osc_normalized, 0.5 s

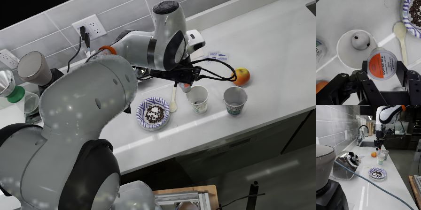R 452 -232 186, -2 1 -100, 41 91 1, 48. Camera -46 -298 925, 48 20 -85, -5 -97 -26

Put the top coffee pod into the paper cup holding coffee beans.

[-0.084, -0.091, -0.072, 0.000, 0.004, -0.121, 0.16]
